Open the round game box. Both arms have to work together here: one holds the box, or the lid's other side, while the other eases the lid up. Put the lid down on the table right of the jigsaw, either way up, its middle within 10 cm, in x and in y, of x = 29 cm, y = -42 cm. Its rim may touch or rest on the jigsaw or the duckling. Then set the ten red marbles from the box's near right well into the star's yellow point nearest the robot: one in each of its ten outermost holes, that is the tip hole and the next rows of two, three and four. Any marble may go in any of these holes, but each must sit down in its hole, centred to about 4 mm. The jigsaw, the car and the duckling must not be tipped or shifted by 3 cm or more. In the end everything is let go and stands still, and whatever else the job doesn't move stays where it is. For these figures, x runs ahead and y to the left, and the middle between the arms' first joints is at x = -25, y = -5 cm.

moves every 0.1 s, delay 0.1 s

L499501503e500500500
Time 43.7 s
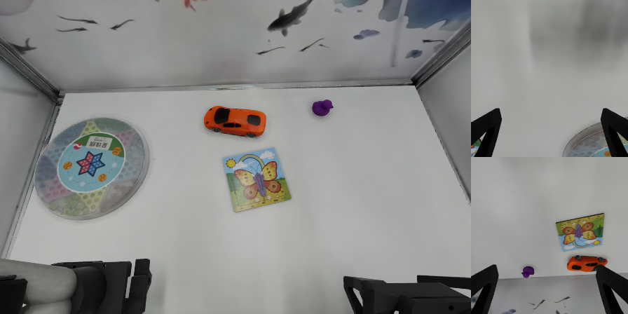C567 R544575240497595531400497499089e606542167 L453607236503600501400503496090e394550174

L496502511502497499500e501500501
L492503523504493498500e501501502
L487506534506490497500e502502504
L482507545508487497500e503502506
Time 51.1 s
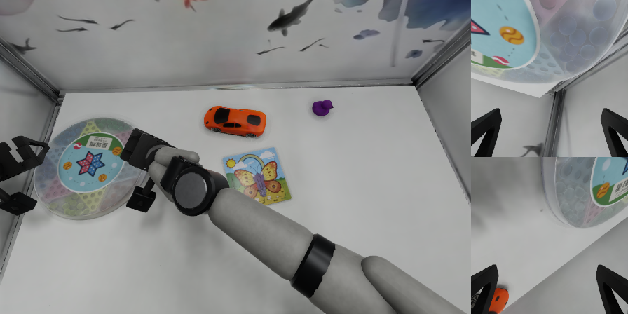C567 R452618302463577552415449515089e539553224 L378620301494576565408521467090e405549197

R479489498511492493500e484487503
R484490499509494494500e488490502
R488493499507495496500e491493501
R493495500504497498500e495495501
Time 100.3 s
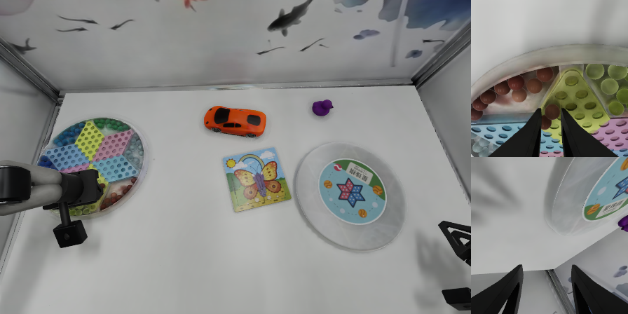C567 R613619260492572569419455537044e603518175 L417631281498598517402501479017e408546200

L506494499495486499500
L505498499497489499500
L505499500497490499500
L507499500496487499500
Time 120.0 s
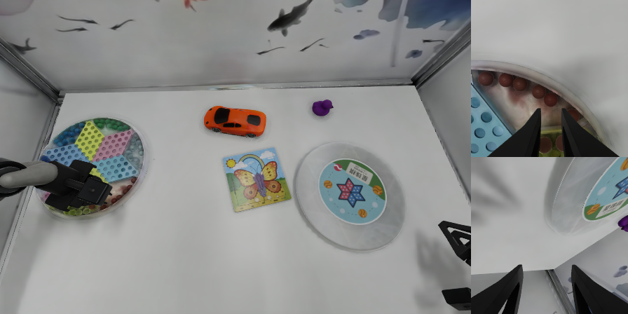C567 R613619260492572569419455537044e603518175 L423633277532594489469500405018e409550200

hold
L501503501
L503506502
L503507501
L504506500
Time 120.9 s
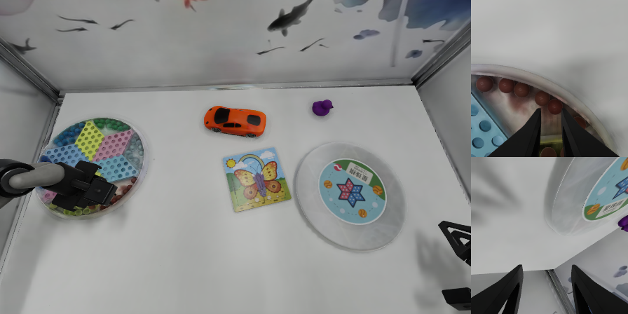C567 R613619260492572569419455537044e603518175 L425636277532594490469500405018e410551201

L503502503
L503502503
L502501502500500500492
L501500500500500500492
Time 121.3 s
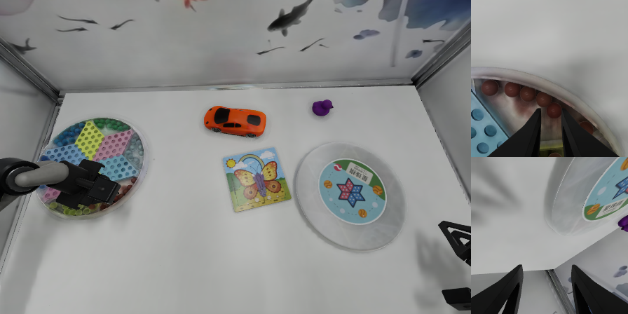C567 R613619260492572569419455537044e603518175 L426636278533594490469501405014e411552202

L500500500
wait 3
L499498499
L497496499
L499491500
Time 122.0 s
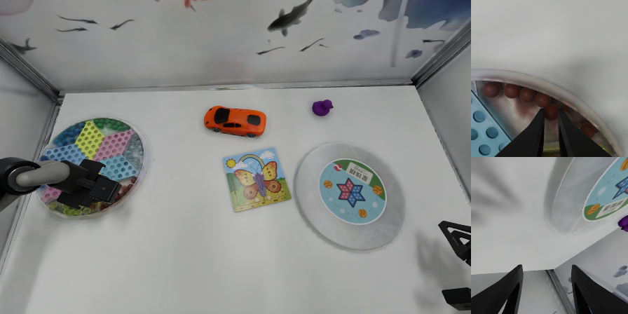C567 R613619260492572569419455537044e603518175 L426636279533594490468501405012e411552202

L498486500
L498483500
L498482501
L497485501
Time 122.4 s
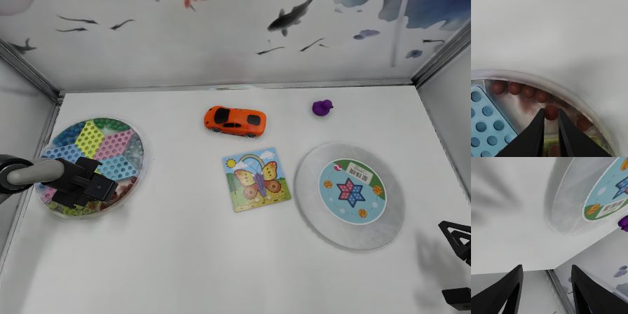C567 R613619260492572569419455537044e603518175 L426631279533594490469501405012e409549201

L493491503501500505500
L487495505502500509500
L486495507504500510500
L490495506503499506500
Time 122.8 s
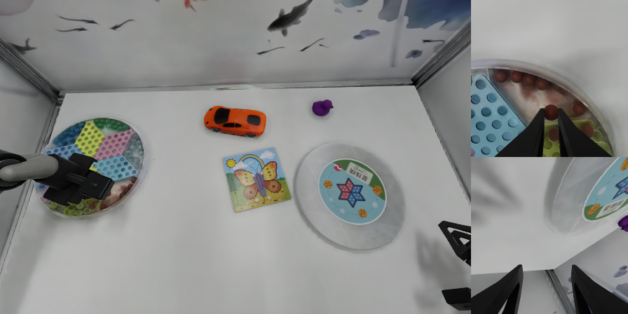C567 R613619260492572569419455537044e603518175 L423629280525597492468500405012e408547200

L490496505503499506500
L489498505503500507500
L489498506503500508500
L490497506503499507500
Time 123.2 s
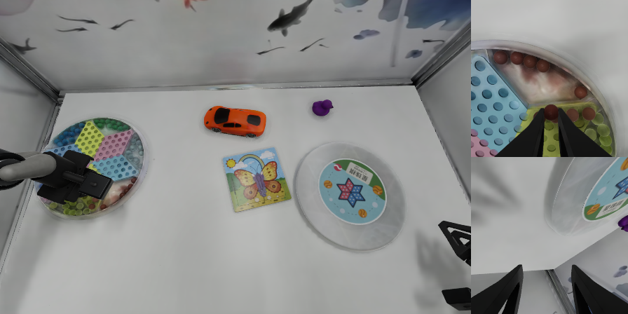C567 R613619260492572569419455537044e603518175 L419628281516599495469500405012e408545200

L493497505502500505500
L492497504502500505500
L493497505502500505500
L493499504502499505500
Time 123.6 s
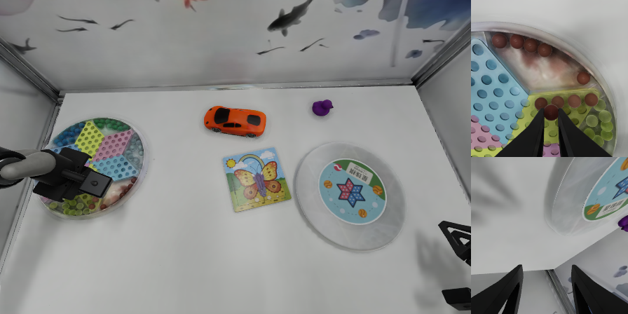C567 R613619260492572569419455537044e603518175 L416628282509600497469500405012e408544200

L494498504502500504500
L495498504502500504500
L494498504502500504500
L494498504502500504500
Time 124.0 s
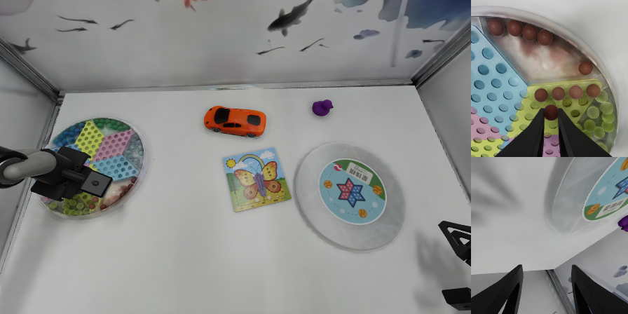C567 R613619260492572569419455537044e603518175 L415628283504600498469500405012e408544200

L494498503502500504500
L497499503
L499501502
L499503502
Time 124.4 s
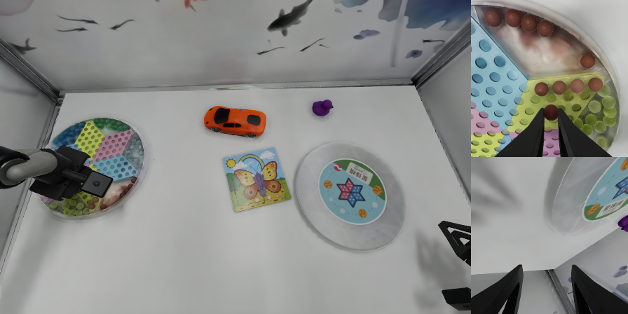C567 R613619260492572569419455537044e603518175 L413628284500600500468500405012e408543200

L499504501
L499505501
L501506501
L502505500
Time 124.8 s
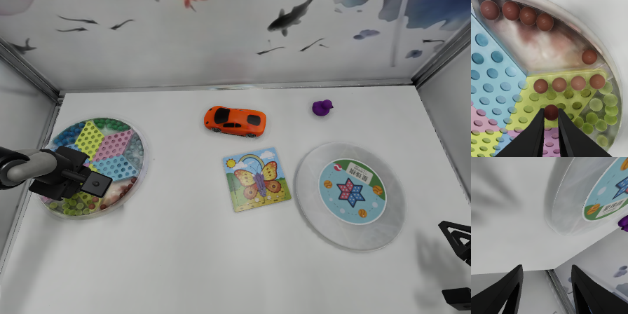C567 R613619260492572569419455537044e603518175 L412630284499600500469500405012e408544200

L502503500
hold
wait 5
L500502500
L499503500
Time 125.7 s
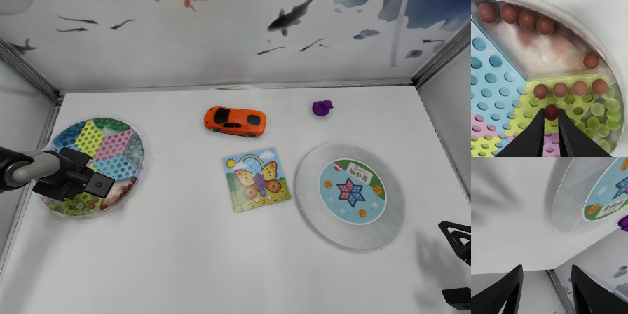C567 R613619260492572569419455537044e603518175 L413631284499600500469500405012e408545201

L500505499
L500505500
L501503501
L501502501
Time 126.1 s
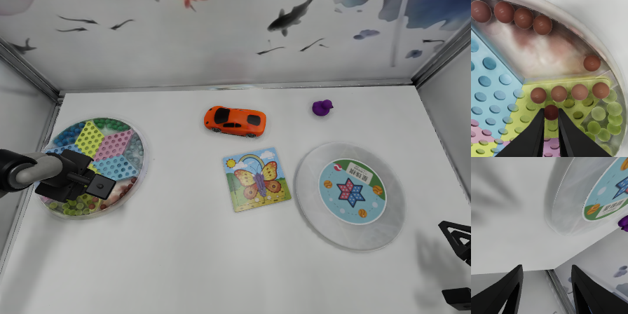C567 R613619260492572569419455537044e603518175 L412633283499600500469500405012e409545201

L501500501500500499506
L500500500500500499506
L500499500500500500505
hold
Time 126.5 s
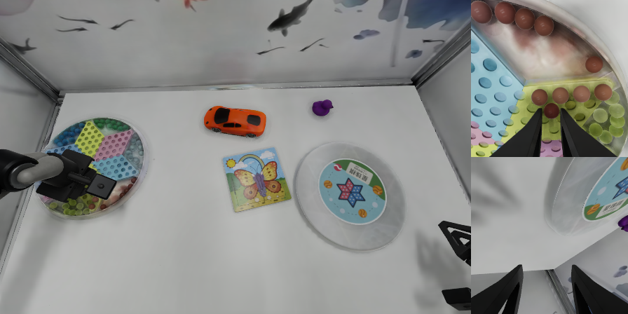C567 R613619260492572569419455537044e603518175 L412633284500600500469500405017e409546201

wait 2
L499498499
L498496499
L499491500
L498489500
L501490497503506503500
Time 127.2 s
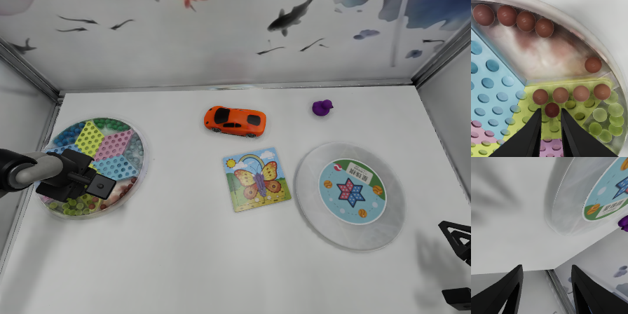C567 R613619260492572569419455537044e603518175 L413632284500600500468500405017e408545200

L504493494505512505500
L504497492505516507500
L501497492505516507500
L503495493506516507500
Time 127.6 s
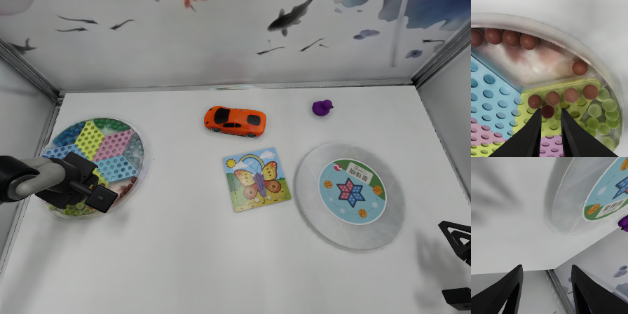C567 R613619260492572569419455537044e603518175 L415630281493600507451503413017e405542197

L504495493506516507500
L501496495504510504500
L501497496503509504500
L502497495504511505500
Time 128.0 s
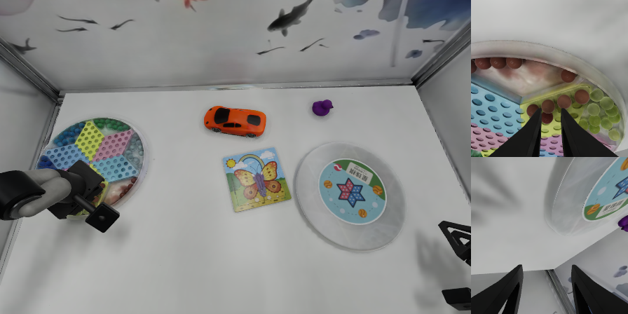C567 R613619260492572569419455537044e603518175 L416629279488598515437504422017e403539194

L504498494503511504500
L503498495503510503500
L501497497504510504500
L503498495503510504500
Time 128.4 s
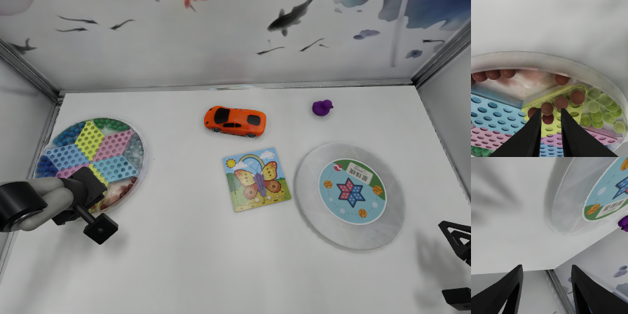C567 R613619260492572569419455537044e603518175 L418629277485597521426503433017e402537192

L502498496502507503500
L501497497502506503500
L501497498503507503500
L502499497503508503500
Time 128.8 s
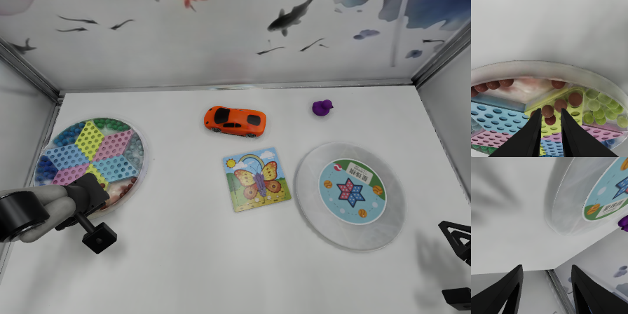C567 R613619260492572569419455537044e603518175 L419629276483595526420502440017e401536190

L502499496502508503500
L502499496502506502500
L501500498501503501500
L499502500
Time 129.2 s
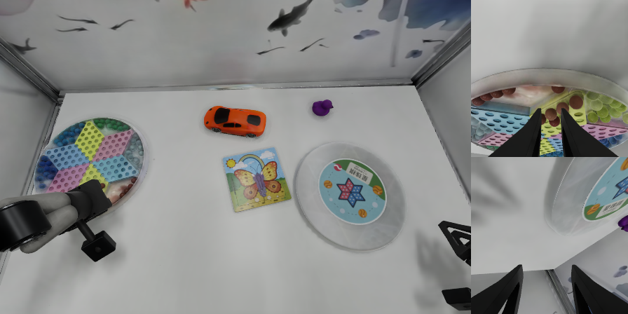C567 R613619260492572569419455537044e603518175 L421629274483594529415501447017e401535189

L499504501
L499504501
L500505500
L501506500
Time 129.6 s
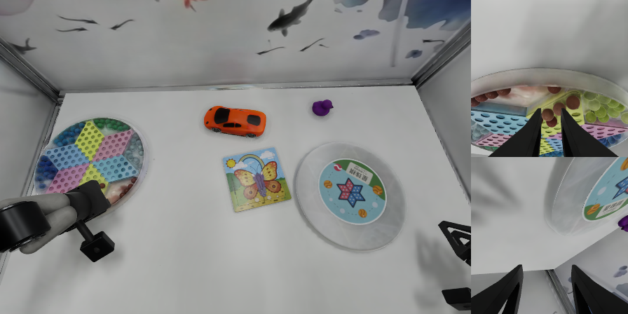C567 R613619260492572569419455537044e603518175 L419630274482594529415500447017e401536189

L501504500
L501502500
hold
hold
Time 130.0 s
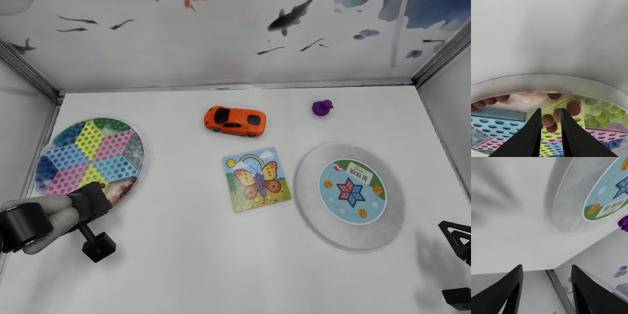C567 R613619260492572569419455537044e603518175 L420631274482594529415500447017e401537190

hold
L501504500
L501507498
L500509497
L499508498
L500505501
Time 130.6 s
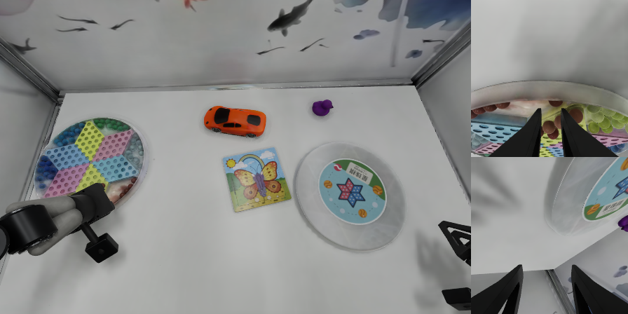C567 R613619260492572569419455537044e603518175 L420634274482594529415500447017e401538190

L502503502
L503502503
L503502503
L505502505
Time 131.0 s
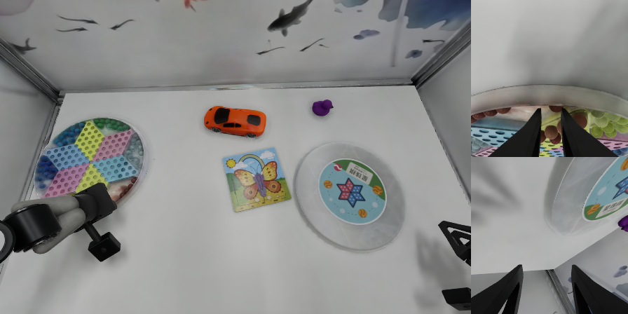C567 R613619260492572569419455537044e603518175 L421634275483594530415501447018e402539191

L506502506
L507502506
L507502506
L505502503
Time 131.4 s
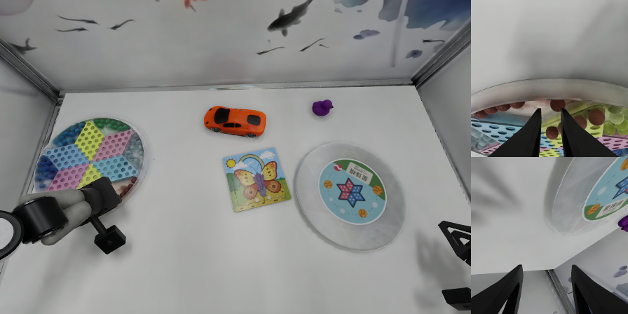C567 R613619260492572569419455537044e603518175 L423634279482594530416502446018e403540193

L502496499
L500490497
L499485497
L498488499
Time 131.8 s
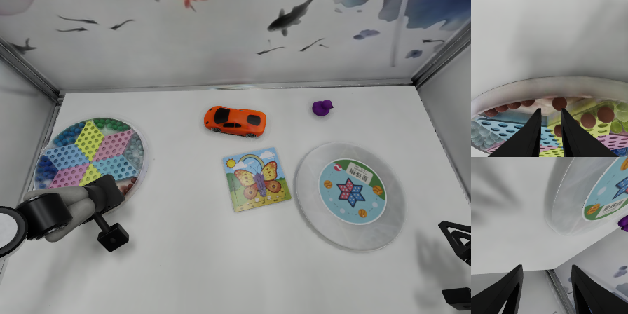C567 R613619260492572569419455537044e603518175 L424632279483594530415501447018e403540193

L497493498496496498500
L498498496491493494500
L497499497489491493500
L499496501491491493500
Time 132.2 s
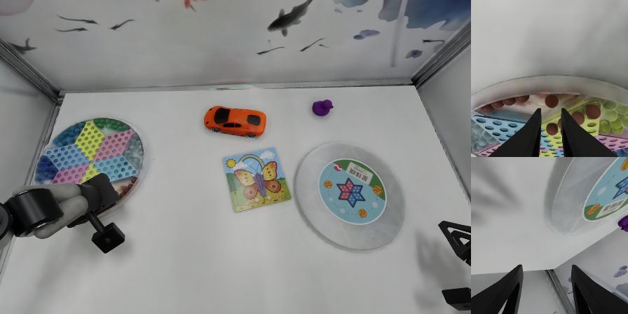C567 R613619260492572569419455537044e603518175 L422631277486597519420501440018e403539194

L503497499490492492500
L501498498490491493500
L499497500490491493500
L502498499490492492500
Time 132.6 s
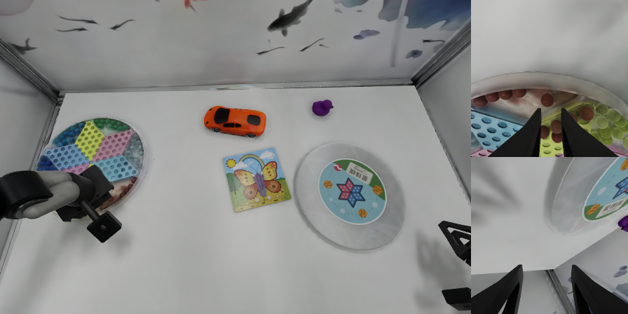C567 R613619260492572569419455537044e603518175 L422631276496600505429500430018e405540197

L502500500494495495500
L503503500
L502504499
L501505499
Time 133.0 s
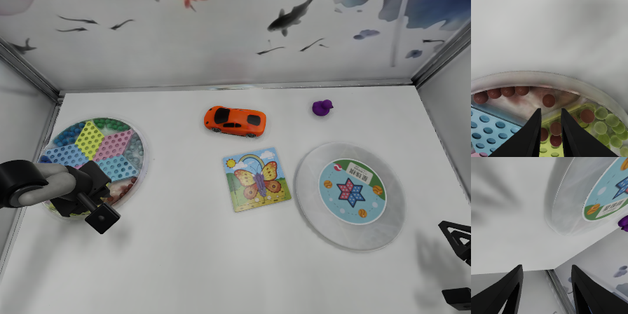C567 R613619260492572569419455537044e603518175 L423632277500600500432500427018e407542199

L500505499
L500504499
L501502500
hold
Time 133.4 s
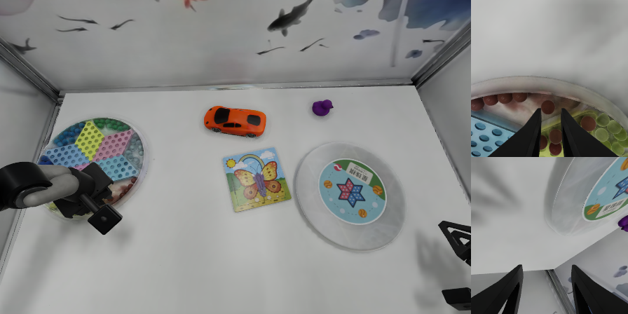C567 R613619260492572569419455537044e603518175 L423633276500600500432500426018e407543199

hold
hold
hold
L500501502
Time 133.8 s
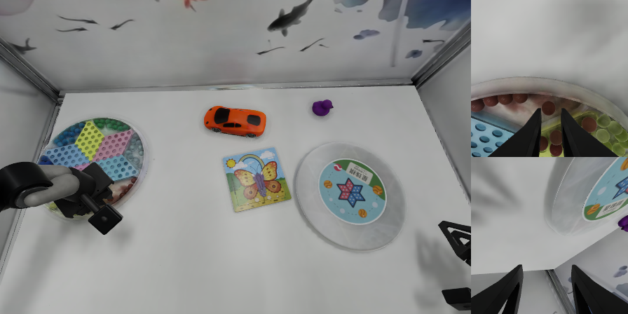C567 R613619260492572569419455537044e603518175 L423633276500600500432500427018e407543199

L501502506
L502505504
L503508501
L501509499
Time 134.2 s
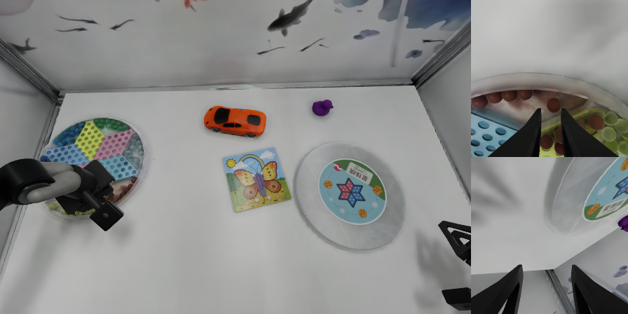C567 R613619260492572569419455537044e603518175 L423635278500600500432500427018e409544201

L500507499
L501502500501500500492
L501500501501500500492
hold
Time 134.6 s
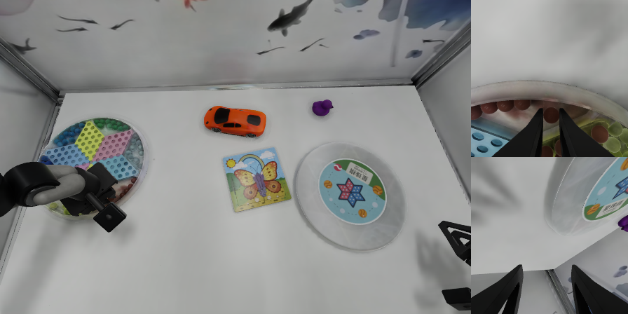C567 R613619260492572569419455537044e603518175 L424636278501600500432501427013e409546201

hold
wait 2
L498498499
L498496499
L498490500
